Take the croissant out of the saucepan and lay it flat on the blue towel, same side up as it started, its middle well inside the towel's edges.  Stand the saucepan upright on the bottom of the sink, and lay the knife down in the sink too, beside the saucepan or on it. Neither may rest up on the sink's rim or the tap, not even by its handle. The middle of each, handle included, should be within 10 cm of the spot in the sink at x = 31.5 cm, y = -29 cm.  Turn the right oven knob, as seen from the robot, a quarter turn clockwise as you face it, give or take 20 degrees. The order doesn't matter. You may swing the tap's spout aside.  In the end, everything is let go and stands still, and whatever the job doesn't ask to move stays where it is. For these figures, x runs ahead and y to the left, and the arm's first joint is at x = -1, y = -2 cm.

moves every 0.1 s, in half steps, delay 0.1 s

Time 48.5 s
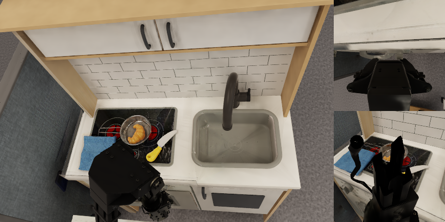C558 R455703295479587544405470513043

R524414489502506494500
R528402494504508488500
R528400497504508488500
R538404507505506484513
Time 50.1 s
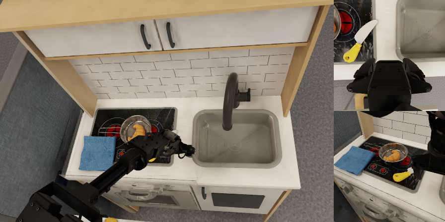C558 R482670318521594527403518514055

R559492560497502475500
R560492559497502475500
R560492556497504475500
R568494534500504484500
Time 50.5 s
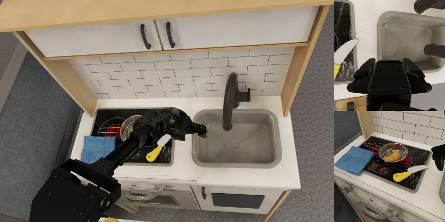C558 R493669329538590522407536512055

R572496512504504495500
R581496496506506499500
R587496485506510499500
R588494489506510499500
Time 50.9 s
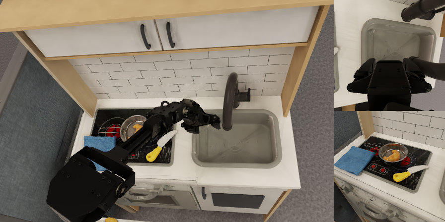C558 R503669331539589523408538508055

R588494496506508499500
R586494502507510498500
R574494503507510498500
R563494505507508498500
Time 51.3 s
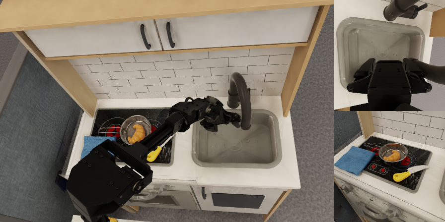C558 R514669333539590522408538508055

R547494499505508497500
R542492498505508497500
R543492501505506497500
R546492501505506497500
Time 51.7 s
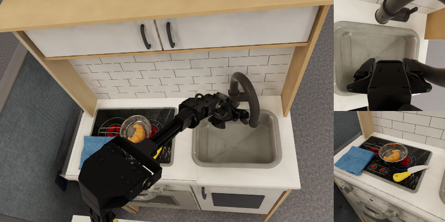C558 R519669335539589522408538508055

R541492500507508498500
R540492499507508498500
R538492497507508498500
R541492497505508497500
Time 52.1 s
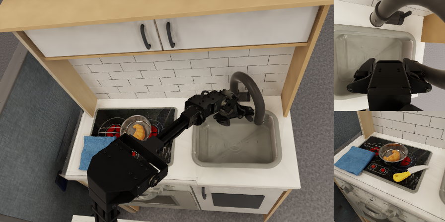C558 R522669336538590523408537509055

R538492497505508497500
R531492494505506497500
R526492490505506497500
R527490489507508498500
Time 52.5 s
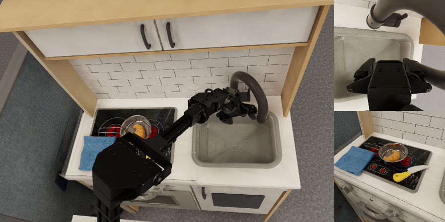C558 R523669337538590522408538508055

R528492491507508498500
R527492489505508497500
R520494491503506497500
R516494493
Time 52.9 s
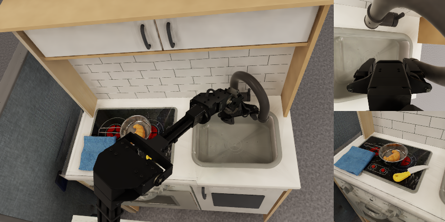C558 R524669336539589523408537511055

R509498495
hold
hold
hold
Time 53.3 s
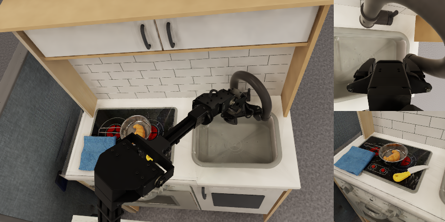C558 R526668336540589523408538512055

hold
R472502500499504504487
R445502502499506507487
R428500506498506509493
R426490510499504507500
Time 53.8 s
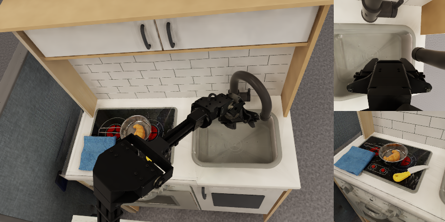C558 R522671333537591519408533519043

R417492518498500506500
R416496512497502507500
R417494510498502506500
R417494510498502506500
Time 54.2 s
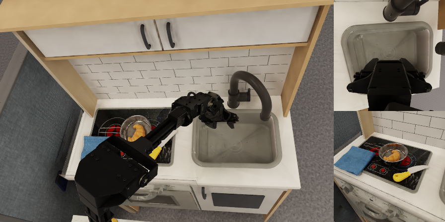C558 R507671334532593516407527525043

R418494509497502507500
R418496509497502507500
R418494509498502506500
R417496508497500507500
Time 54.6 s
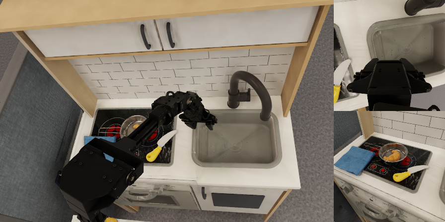C558 R493672335527596512407522530043

R417496508498500509500
R417496508498502509500
R415496506498504509500
R417496508498504509500
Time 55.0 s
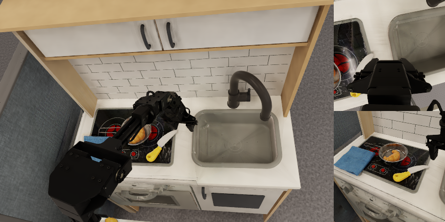C558 R479672335522597508408518534043

R417498505498502509500
R417496505500502510500
R415498504498502509500
R416498502498504509500
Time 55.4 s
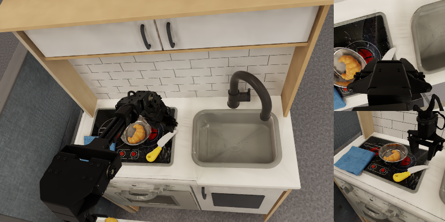C558 R465672336517598506409513539043

R442496502499500507500
R450496501498498506500
R446496500499502507500
R442496502501500506500
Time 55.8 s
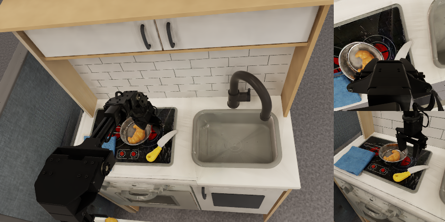C558 R456673336512599504410509542043

R458496502
R467502499499498504500
R470506499499500504500
R471508497499500504500
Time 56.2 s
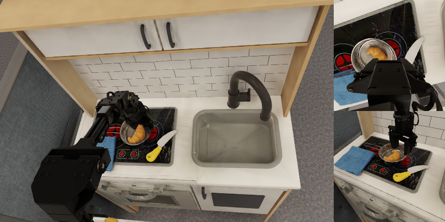C558 R451673337510599504410508544043

R471510497499500504500
R473508499
R472510500499498504500
R472512500
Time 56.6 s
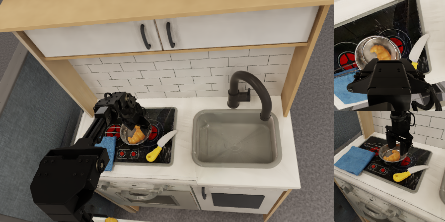C558 R449674336508600503411506545043

R476510498
R481506498
R483504499
R484502500
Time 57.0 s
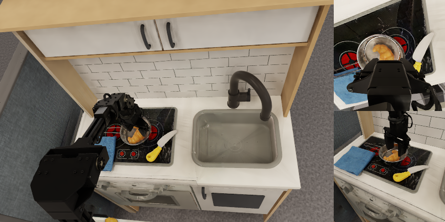C558 R448675336508600503411506545043

R484502500
R484502500
R490502500
R494502501
hold
